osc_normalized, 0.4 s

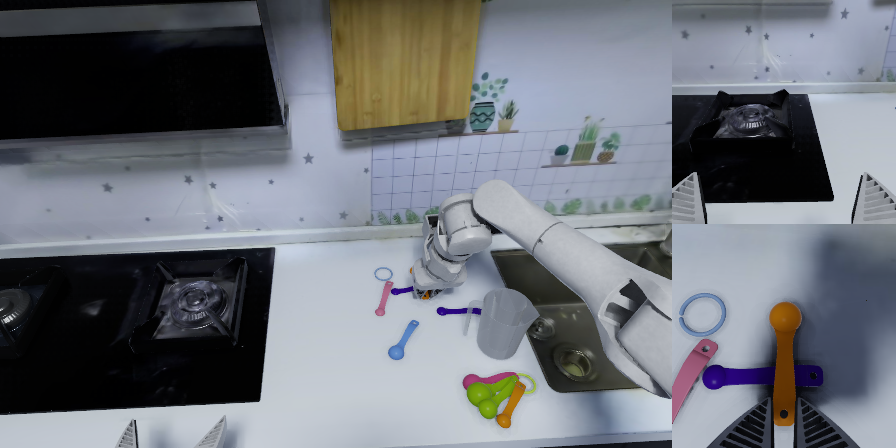R 682 -182 24, 38 2 -93, 6 -100 0, 16. L 334 260 168, 92 -1 -39, -2 -100 -1, 119. Camera 10 26 807, 76 -1 -64, -5 -100 -3

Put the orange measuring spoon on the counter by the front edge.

[-0.045, 0.009, 0.167, 0.004, 0.000, 0.000, 1.00, 0.000, 0.000, 0.000, 0.000, 0.000, 0.000, -0.98]
